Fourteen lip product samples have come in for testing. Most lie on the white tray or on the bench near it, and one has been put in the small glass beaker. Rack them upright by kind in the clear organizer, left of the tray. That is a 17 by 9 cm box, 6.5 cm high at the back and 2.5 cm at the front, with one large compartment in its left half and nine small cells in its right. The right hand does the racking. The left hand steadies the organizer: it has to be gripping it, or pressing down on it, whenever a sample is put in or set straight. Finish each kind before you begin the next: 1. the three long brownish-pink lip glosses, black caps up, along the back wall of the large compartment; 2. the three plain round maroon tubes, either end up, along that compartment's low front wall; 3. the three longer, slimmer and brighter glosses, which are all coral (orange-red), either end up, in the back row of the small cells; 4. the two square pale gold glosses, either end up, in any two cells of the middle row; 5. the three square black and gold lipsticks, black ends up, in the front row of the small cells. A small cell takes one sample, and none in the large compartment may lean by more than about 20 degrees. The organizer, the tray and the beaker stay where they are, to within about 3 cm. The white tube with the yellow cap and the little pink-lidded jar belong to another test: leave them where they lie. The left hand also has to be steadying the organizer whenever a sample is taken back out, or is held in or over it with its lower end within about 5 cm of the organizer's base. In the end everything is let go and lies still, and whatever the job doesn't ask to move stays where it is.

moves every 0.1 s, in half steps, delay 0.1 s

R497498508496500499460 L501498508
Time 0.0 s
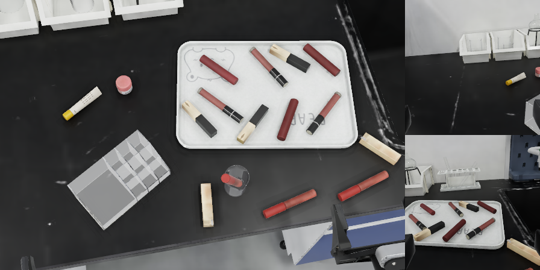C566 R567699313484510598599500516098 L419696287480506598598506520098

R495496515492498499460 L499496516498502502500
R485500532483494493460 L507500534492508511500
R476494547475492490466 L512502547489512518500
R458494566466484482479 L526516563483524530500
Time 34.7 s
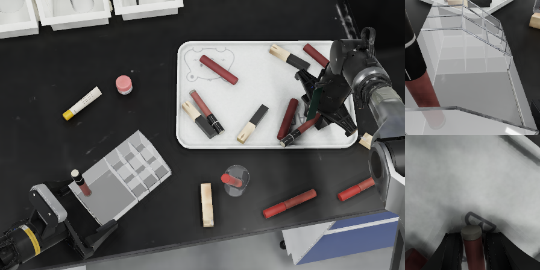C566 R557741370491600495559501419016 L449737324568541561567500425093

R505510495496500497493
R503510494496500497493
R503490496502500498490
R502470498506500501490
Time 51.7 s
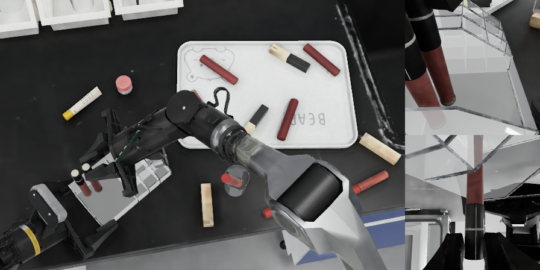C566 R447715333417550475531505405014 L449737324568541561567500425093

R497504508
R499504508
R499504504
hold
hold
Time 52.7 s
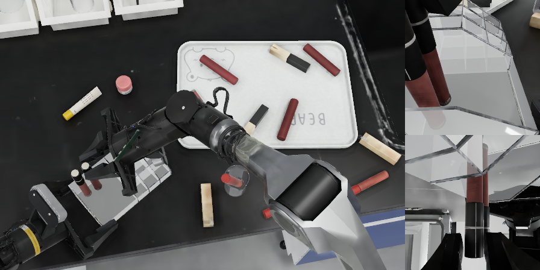C566 R446716334417550476531506405020 L449737324568541561567500425093

R500498500
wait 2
R510486502
R518474503
R525460508
R535450512
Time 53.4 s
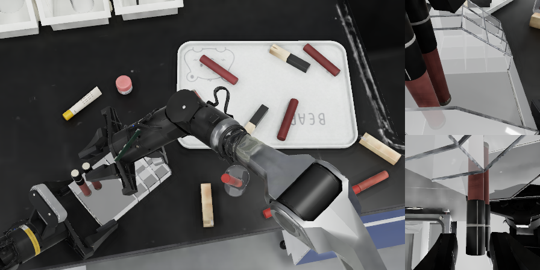C566 R447714334417550477531507405024 L449737324568541561567500425093

R543460519515494496500
R546472528530490493500
R554488543548484490500
R557498556563478486500
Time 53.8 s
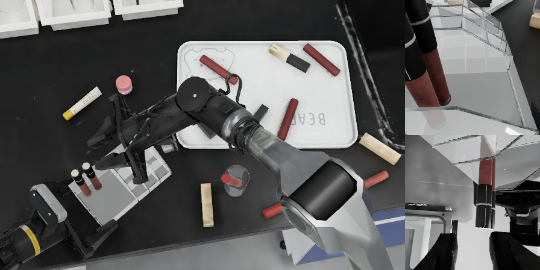C566 R452709338418554479533515407024 L449737324568541561567500425093

R562506565574472482505
R565510570579470479505
R565514572579466477500
R565516574579464475500
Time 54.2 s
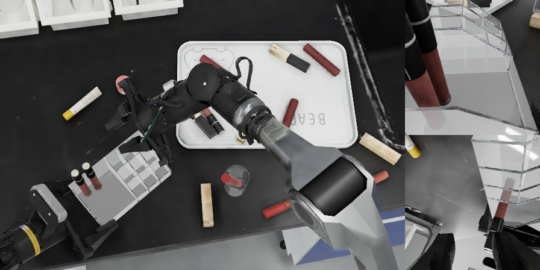C566 R461711347426566489550543424029 L449737324568541561567500425093

R564516578580462473500
R564520580578462469500
R564522580577460466500
R563524584575460464500
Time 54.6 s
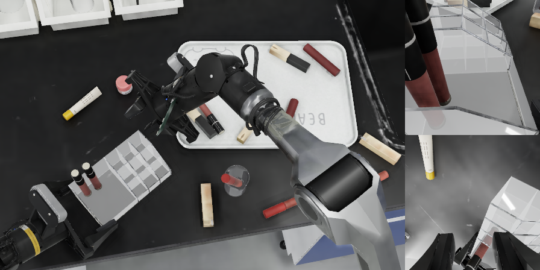C566 R470714357437577500571558460029 L449737324568541561567500425093

R564528588573458462500
R563530594574458460500
R565532596570456457500
R565532596570456455500
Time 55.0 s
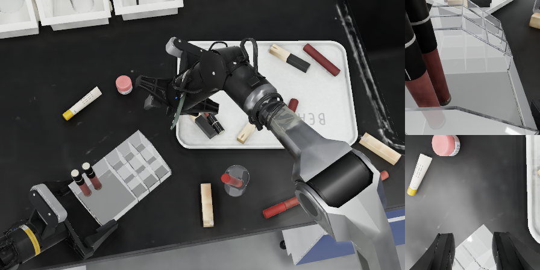C566 R479719366450586512586551500029 L449737324568541561567500425093

R565532596567454452500
R563532596565452450500
R556530589559456453500
R551528584552460458500
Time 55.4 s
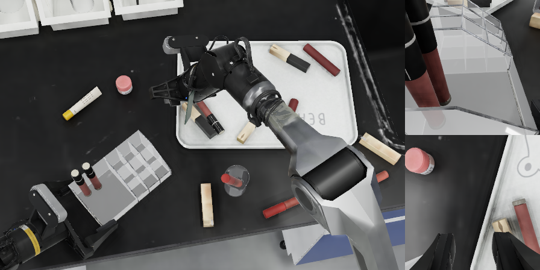C566 R488726375464590524589525537029 L449737324568541561567500425093

R539524569542470468500
R530522560534480477500
R520508548527490486500
R516500539522494491500
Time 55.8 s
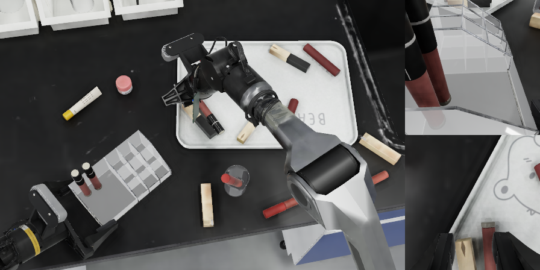C566 R492732381472591531584507554029 L449737324568541561567500425093

R515494533519498493500
R513492531517498495500
R513492531517500495500
R513492531517500495500
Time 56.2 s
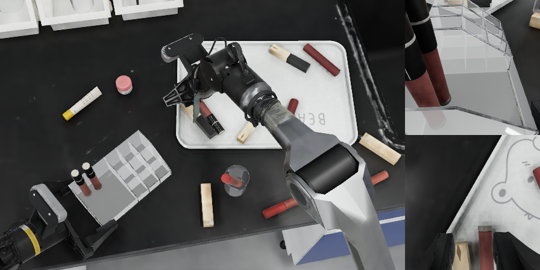C566 R492732382473591532583505556029 L449737324568541561567500425093

R512492526515500496500
R507494517509500497500
R505494509
R501496504
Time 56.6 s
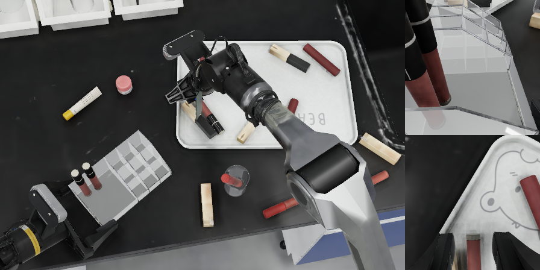C566 R494732385475589537583500556029 L449737324568541561567500425093

R500496502
R498496502
R498496502
hold
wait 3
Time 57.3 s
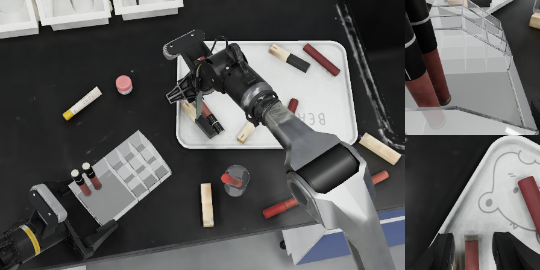C566 R494732386475589537582500557029 L449737324568541561567500425093

hold
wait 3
R503514496496500497500
R503524496492500497500
R503532496492500497500
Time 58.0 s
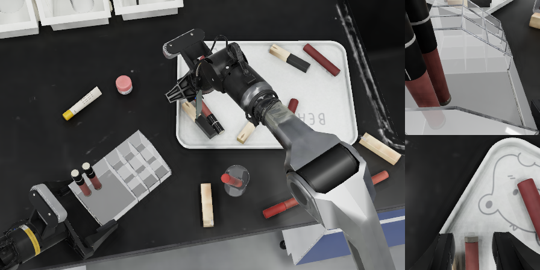C566 R494732386475589538582500557029 L449737324568541561567500425093

R503538496492502497500
R505532497494502497500
R502526498
R500514498
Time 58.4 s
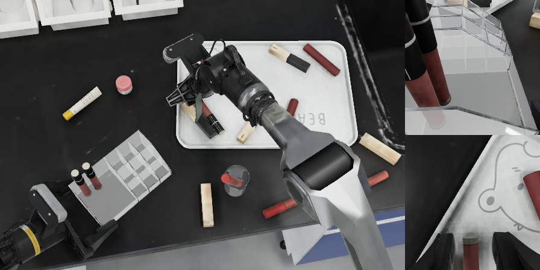C566 R494737386476591535583500556029 L449737324568541561567500425093

R500508498
R502506500
R502506500
R508506503
R513508506500504500500
R521510510500506500500
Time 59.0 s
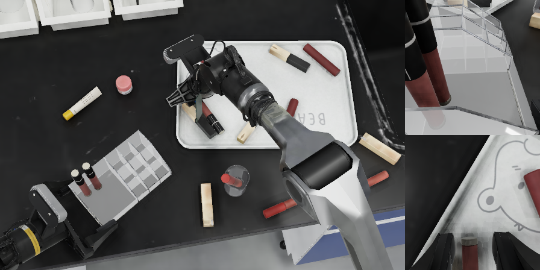C566 R494737386476591535583500556029 L449737324568541561567500425093

R523514510498508500500
R523514506498508500500
R522512502498510500500
R524512492498512498500
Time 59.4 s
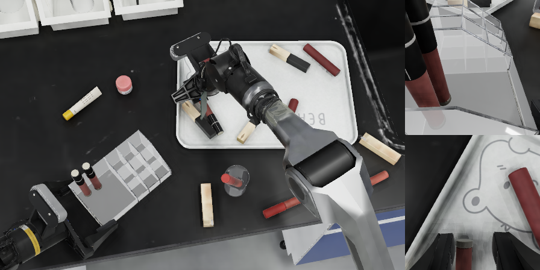C566 R497738388477590536585500553029 L449737324568541561567500425093

R523508484498512498500
R529502472500512500500
R533502461500512500500
R538504454498510498500
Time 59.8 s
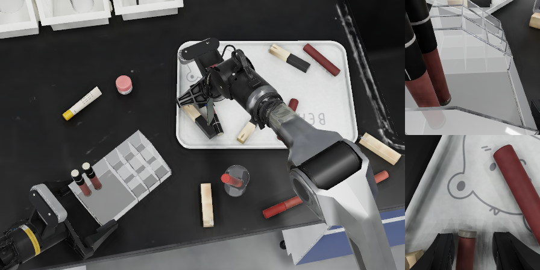C566 R501740385481591537589500546029 L449737324568541561567500425093

R541506452498508498500
R541508450
R541510448
R539510452498498498495
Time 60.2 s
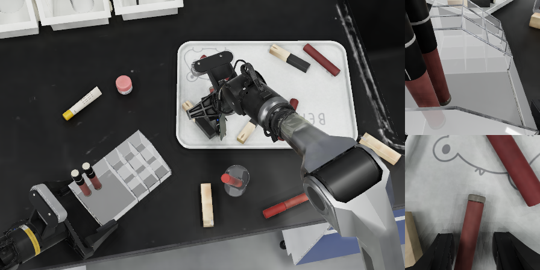C566 R508740378482591538591500542029 L449737324568541561567500425093

R538510456498496498495
R531508463498494498500
R524506467498492498500
R514502480500494500500
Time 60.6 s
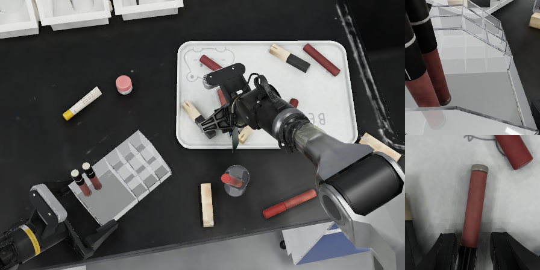C566 R513740371482591538590499544025 L449737324568541561567500425093

R506500489
R501502492
R501506492
R501508492
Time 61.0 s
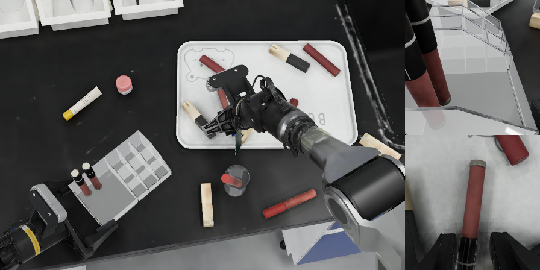C566 R514739370481590538589499545025 L449737324568541561567500425093

R501510492
R501510492
R501510494
R501506496
R500504498
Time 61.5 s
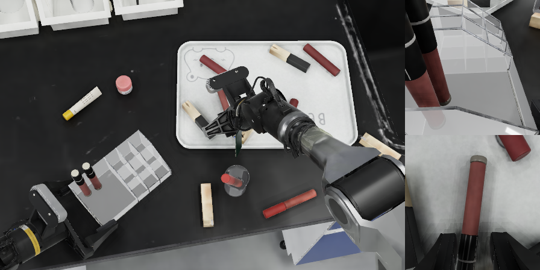C566 R514739370481591538589499546025 L449737324568541561567500425093

hold
hold
R500502498504504501500
R502502498506508501500
R496502497510512504500
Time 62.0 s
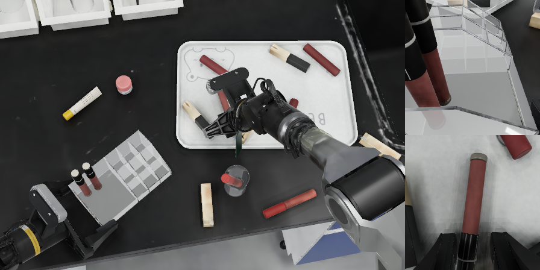C566 R514740369481591538589500545025 L449737324568541561567500425093

R492500499513514506500
R493508495510510504500
R495516493506508501500
R497516491
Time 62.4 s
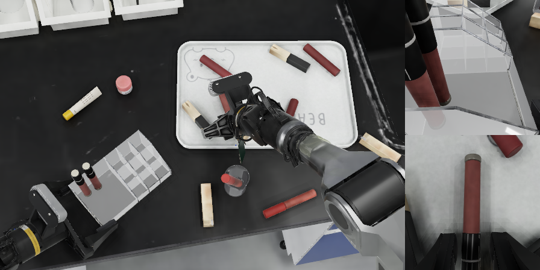C566 R514740369482588545593500538024 L449737324568541561567500425093

R499514492
R499514492
R499516492
R501516492497498495484
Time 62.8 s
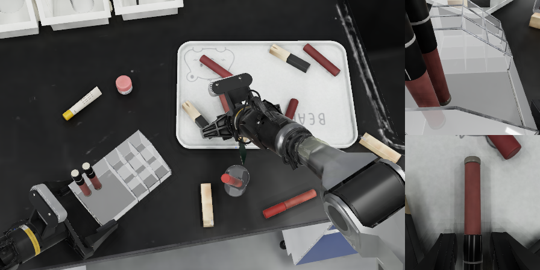C566 R514740370482587547593500536024 L449737324568541561567500425093

R501516492497498495484
R503514492496498497493
R503514494496498497495
R503514494496498497495
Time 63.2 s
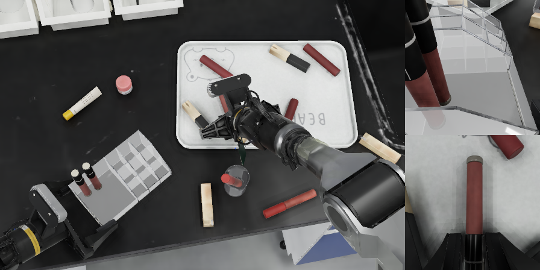C566 R513740369482587547593500536014 L449737324568541561567500425093

R503512494496500497495
R501492496500500500490
R500472500506500503490
R500474500
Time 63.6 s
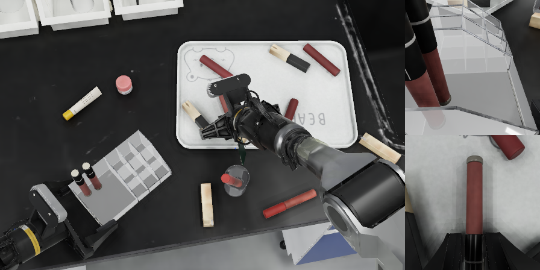C566 R513740369482587547593499537014 L449737324568541561567500425093

R500478500
R497478504
R495476505
R495476505
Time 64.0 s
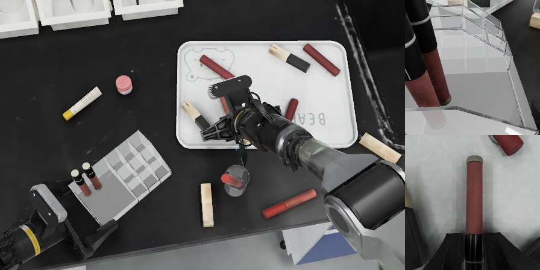C566 R514740368482587547593499537014 L449737324568541561567500425093

R495478505
R497478506
R497480508
R497482508
R497488506
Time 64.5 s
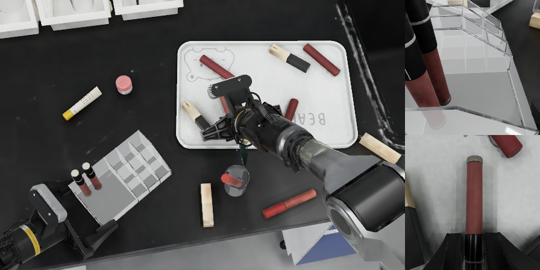C566 R514739368482586547593499538014 L449737324568541561567500425093

R497492506
R497494506
R497496504
R499496504
R499498504
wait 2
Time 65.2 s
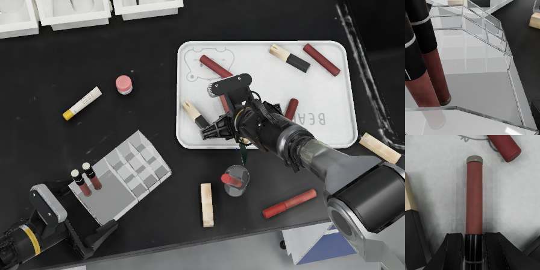C566 R513738369481586548593499537014 L449737324568541561567500425093

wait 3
R500488498
R500474498
R493462493497506506490
R486454489494510511490
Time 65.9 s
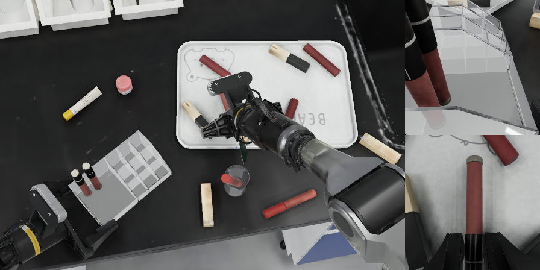C566 R513736369482586548593499537014 L449737324568541561567500425093

R473450481488518522490
R462448473485524530490
R447444465477532541490
R436440457471540550490
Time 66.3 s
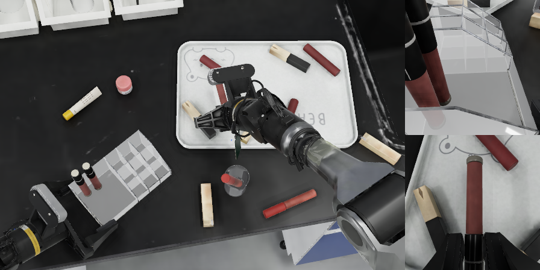C566 R510727367477586546596511527014 L449737324568541561567500425093

R429440452462542555490
R425442449458544556490
R423448449454542555490
R422452446450540555490
